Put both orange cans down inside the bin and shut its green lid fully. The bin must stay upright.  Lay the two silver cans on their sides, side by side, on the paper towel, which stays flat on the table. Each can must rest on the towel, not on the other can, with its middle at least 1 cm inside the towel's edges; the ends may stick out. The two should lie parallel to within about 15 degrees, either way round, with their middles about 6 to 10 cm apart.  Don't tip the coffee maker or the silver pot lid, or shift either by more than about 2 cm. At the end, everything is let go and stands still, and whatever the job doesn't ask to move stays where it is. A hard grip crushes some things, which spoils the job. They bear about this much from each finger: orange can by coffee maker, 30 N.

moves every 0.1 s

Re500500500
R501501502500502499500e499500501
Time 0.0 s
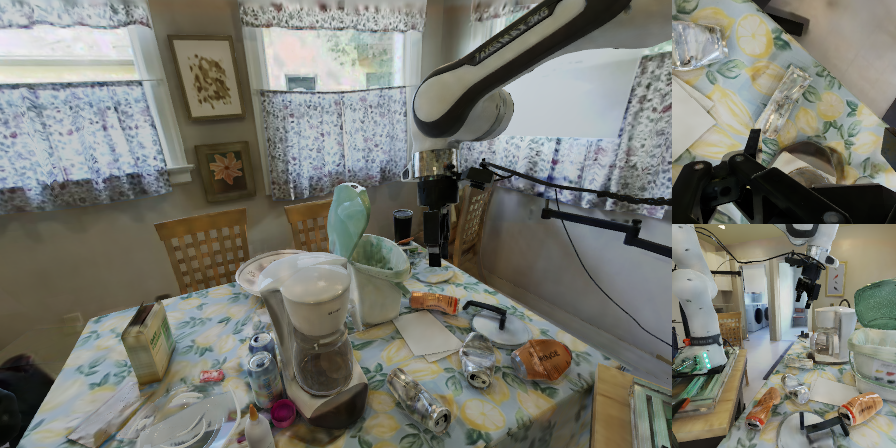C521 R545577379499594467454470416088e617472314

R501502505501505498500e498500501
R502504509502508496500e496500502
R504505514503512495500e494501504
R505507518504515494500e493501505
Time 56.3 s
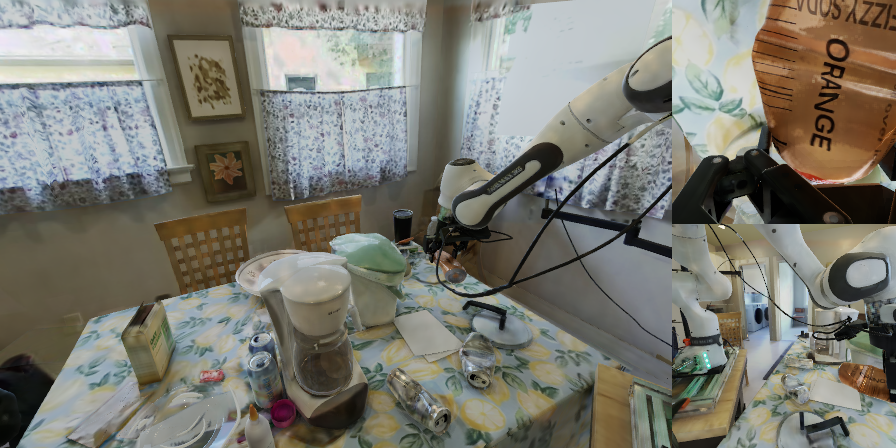C521 R580626472498598521400500494073e631505369

R499542573501508500500
R498552561501506500500
R498556543500504500500
R498555531500503500500
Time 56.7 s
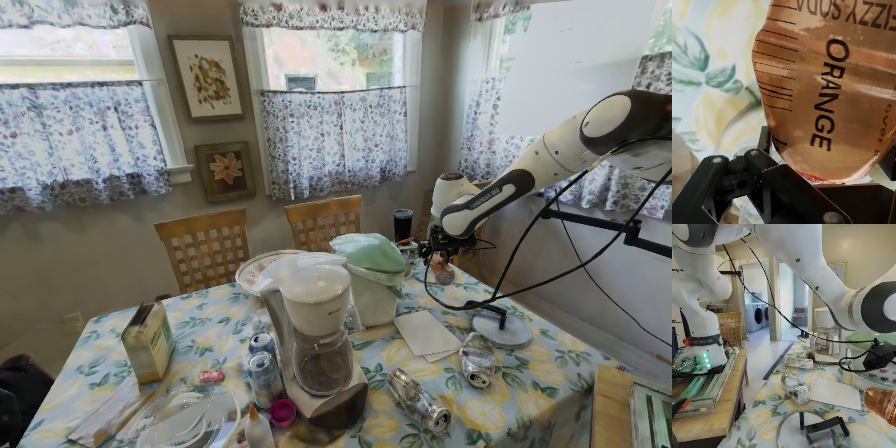C521 R580640487499598522400499499073e628522379

R498546521
R497537516
R497526512
R497519510
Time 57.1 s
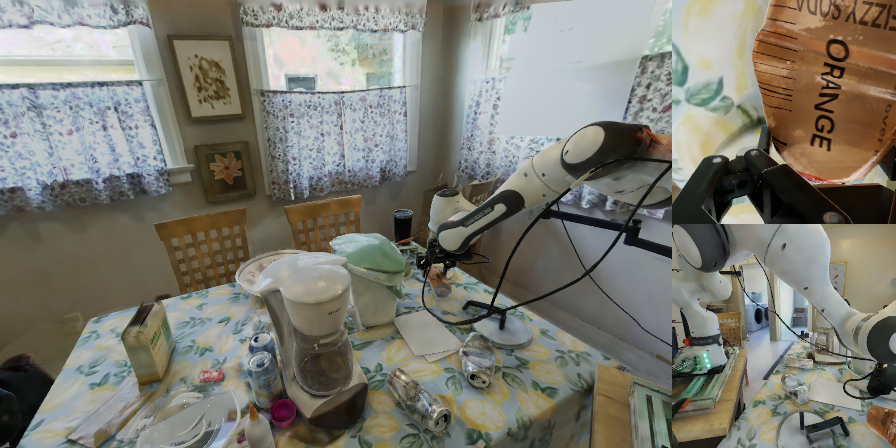C521 R581653489499598521400499500073e626533383

R497513509
R497510508
R497505507
R498502506
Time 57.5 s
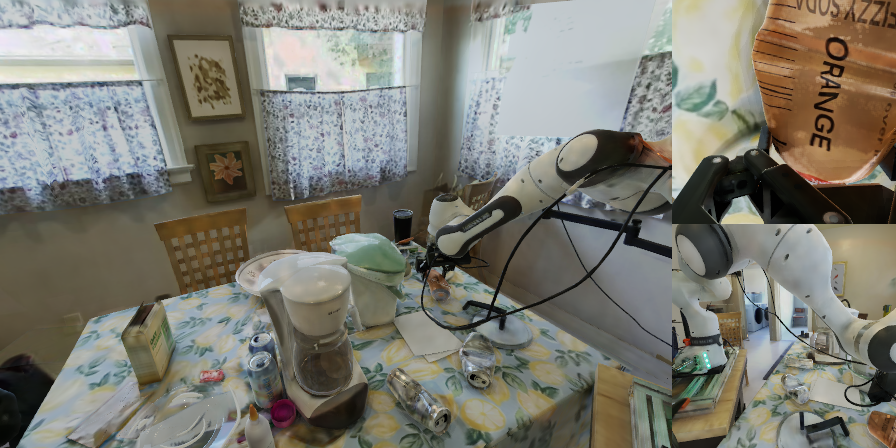C521 R580656490499598521400499501073e626536384

R498501504
R498501504
R498501503
R499501502
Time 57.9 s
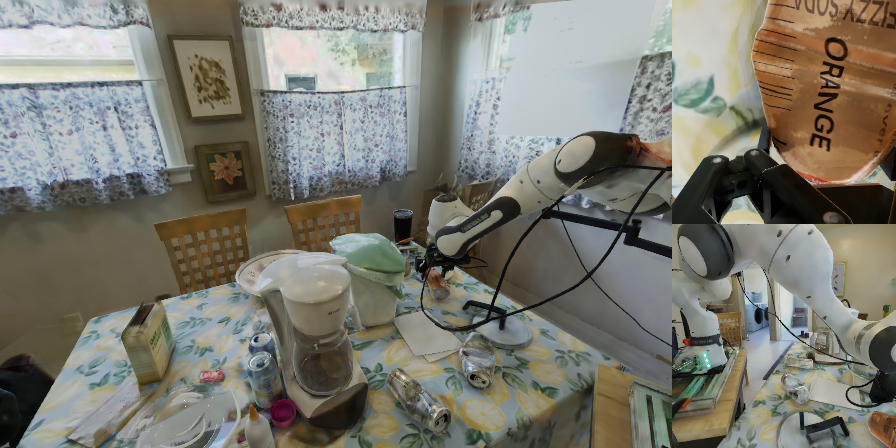C521 R580656491500598522400499501073e625536384

hold
hold
hold
hold
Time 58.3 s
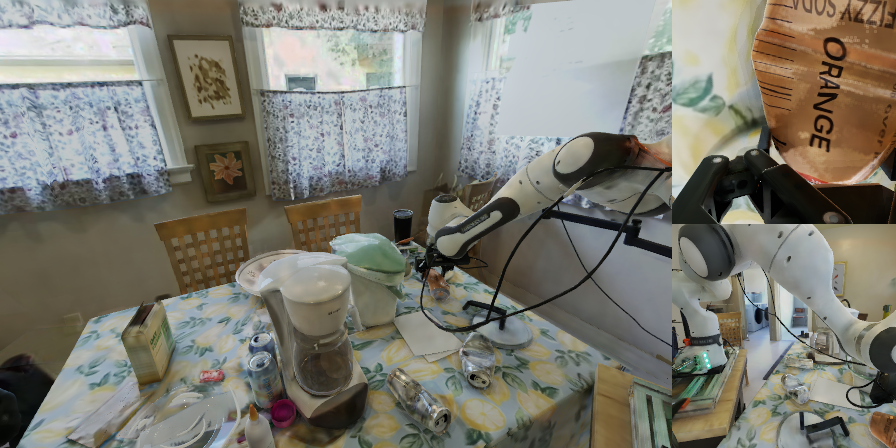C521 R580656492500597522400499501073e625537384

hold
hold
R500497500
R500497500
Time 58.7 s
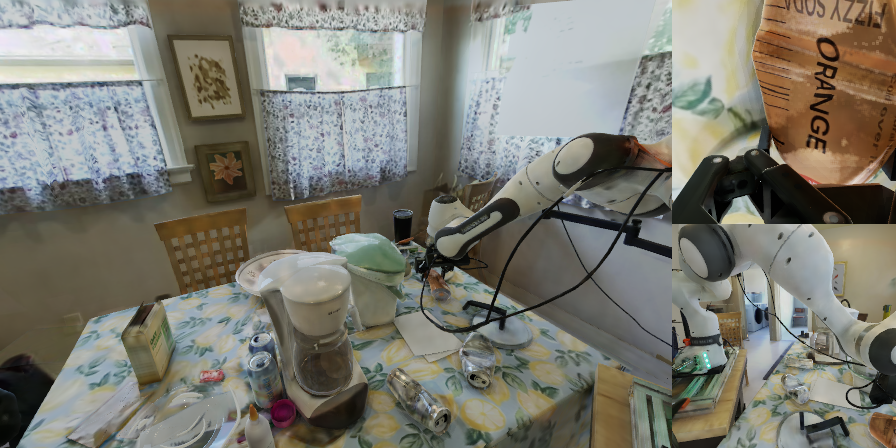C521 R580657492499597522400499501073e625537385

R500497500
R500498499
R500498499
R500498499500500500515
R500498499500500500515
R500498499500500500512
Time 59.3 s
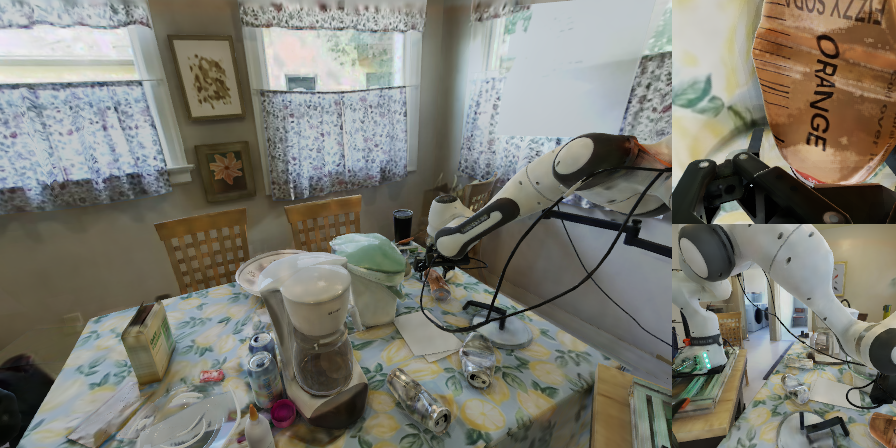C521 R580657492499597522400499501086e625537385

R500498499
R500498499
R500498499
R500498499
R500499498
R500499498
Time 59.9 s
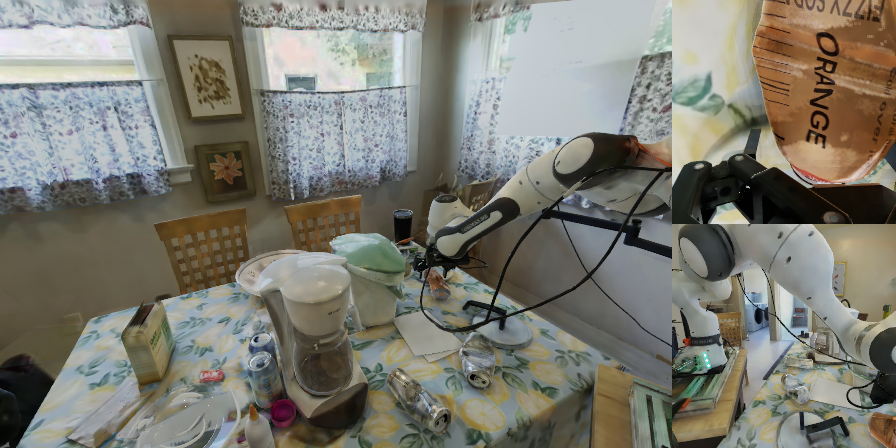C521 R580656492499597523400499501088e625536384

R500500498
R500500498
R500500498
R500500498
R500490498
R500480499
R499459499
R499442498499500501500
R493428488497499508500
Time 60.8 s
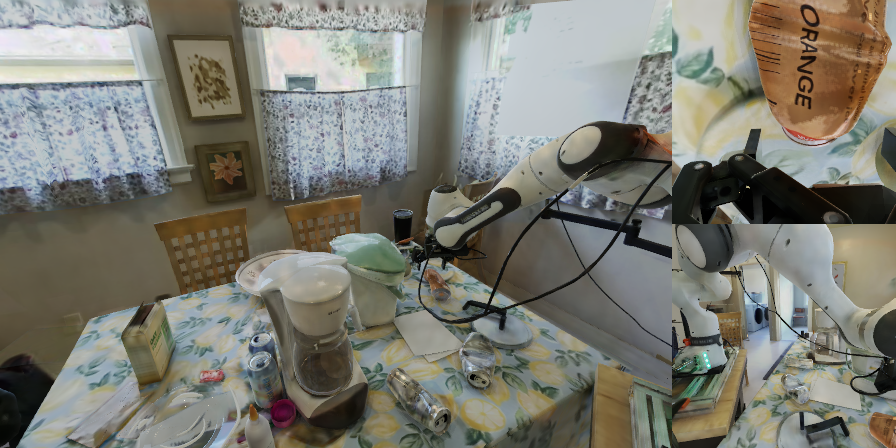C521 R578645494498597525400498501088e626530383

R487421478496498514500
R479423464494495523500
R474429454493493529500
R468437448493491535500
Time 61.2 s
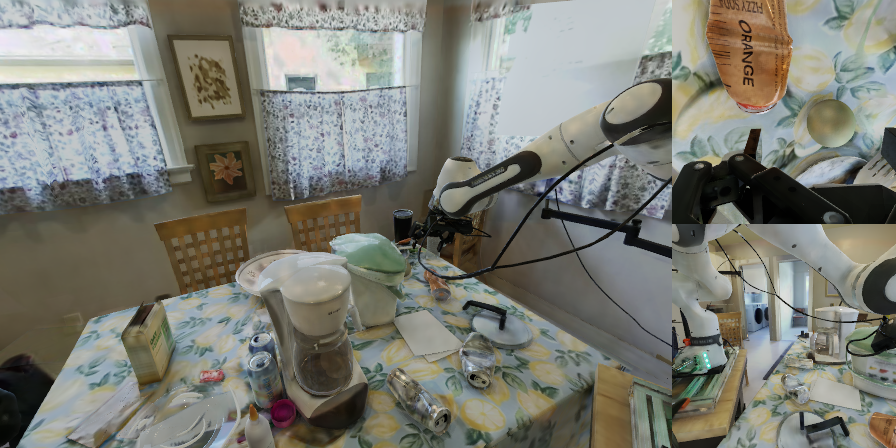C521 R569622486475595519403475500088e637518376

R465441448494490538500
R465447454496491537500
R466450462498493536500
R469457474499494532500
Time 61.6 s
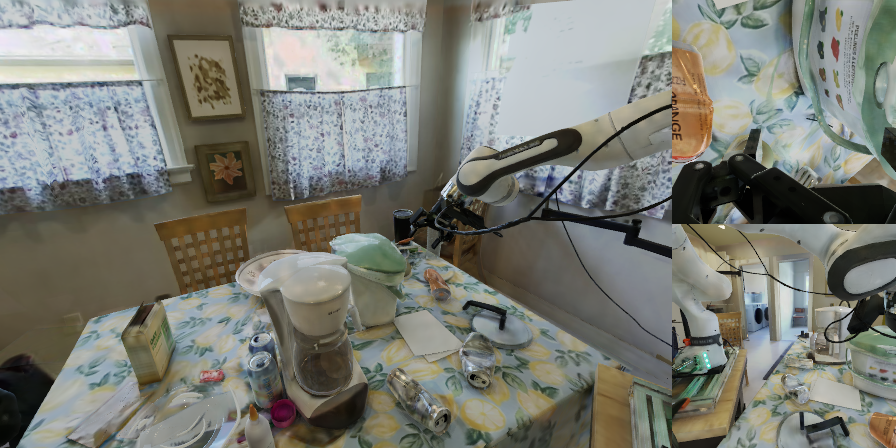C521 R559608470445583509416446496088e653516369

R473461483500496530500
R480468494501497524500
R486472501502499520500
R493478508502500515500
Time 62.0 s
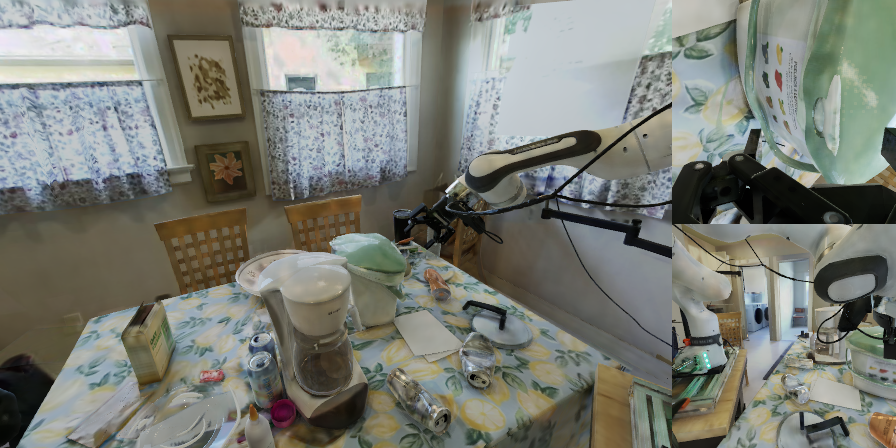C521 R552602462431572504428431495088e661521367

R498482512503501511500
R502484515503501508500
R504485516504501507500
R505485516504502506500
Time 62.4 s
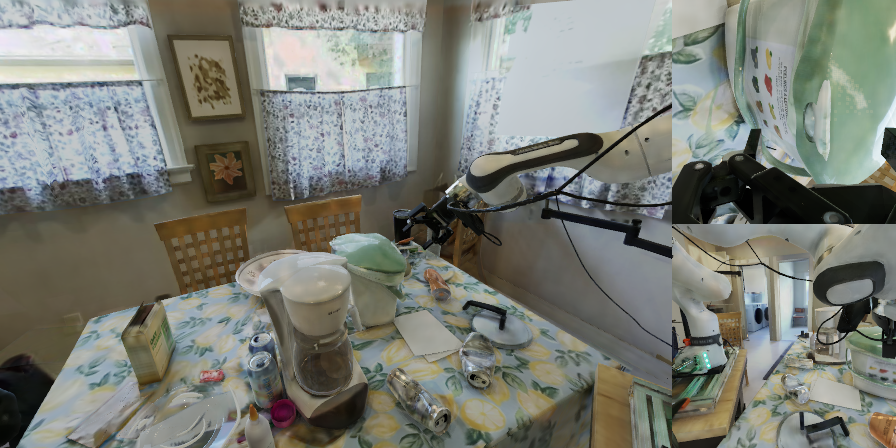C521 R551601462429570503430429494088e663523367

R505485516504502506500
R505488514503501505500
R504492510502501504500
R501496507
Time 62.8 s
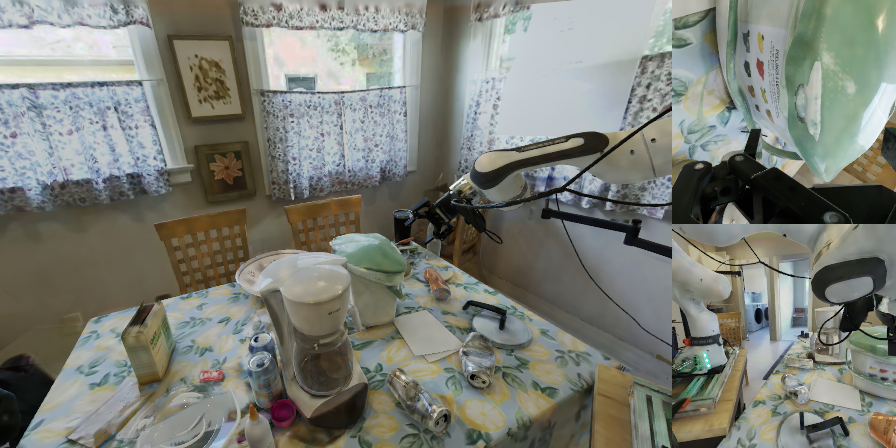C521 R553598465426567506433426493088e664524366

R499499504
R498500502
R498500501
hold
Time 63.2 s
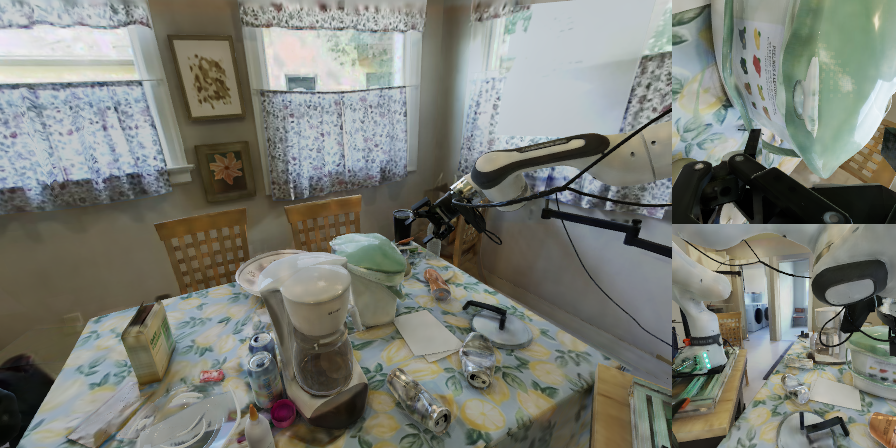C521 R553597466425565507434425493088e665525366

hold
hold
hold
hold
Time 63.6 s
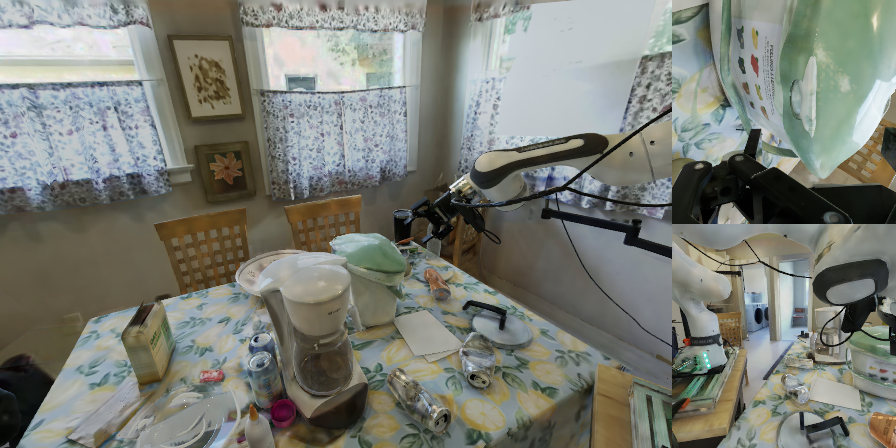C521 R552597466425565506434425493088e665525367

R501502500
R502502500
R502502500
R496509500499501500477
R491516499499503502477
R484523500499504505480
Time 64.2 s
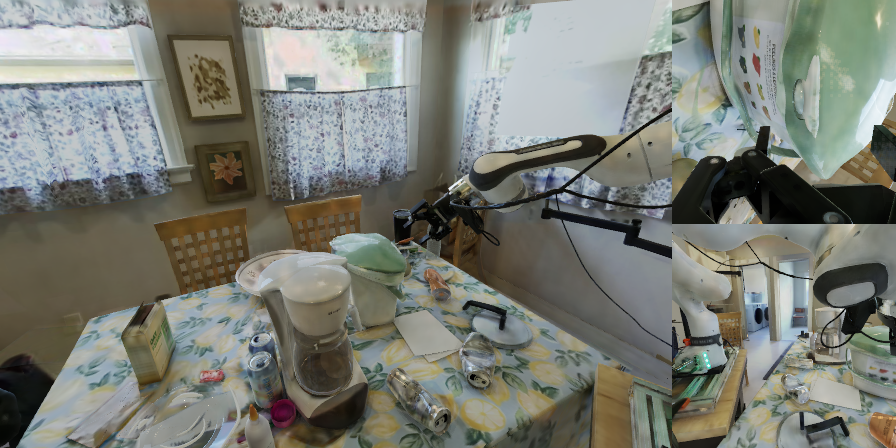C521 R551599466425565507434425493071e664526367

R479527498499505507489
R476526497498505512500
R476524496498504515500
R479519497498503519500
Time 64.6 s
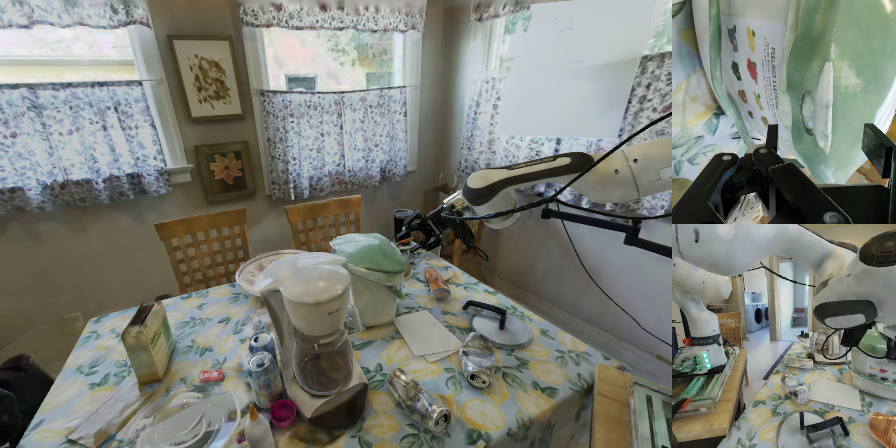C521 R545606466420559510441420498065e664534370

R481514499499502521500
R483509500500501521500
R485504502500500520500
R488497503500500518500
